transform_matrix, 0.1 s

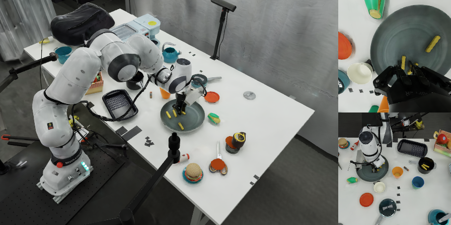R 599 -198 24, 0 0 -100, -99 11 0, 34. Camera -273 -717 1110, 56 39 -74, 57 -82 0
matrix: -0.105 -0.994 -0.001 0.599 -0.994 0.105 -0.004 -0.198 0.005 0.001 -1.000 0.024; gripper: 0.034

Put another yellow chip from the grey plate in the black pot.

matrix: -0.106 -0.994 -0.002 0.599 -0.994 0.106 -0.003 -0.197 0.003 0.002 -1.000 0.024
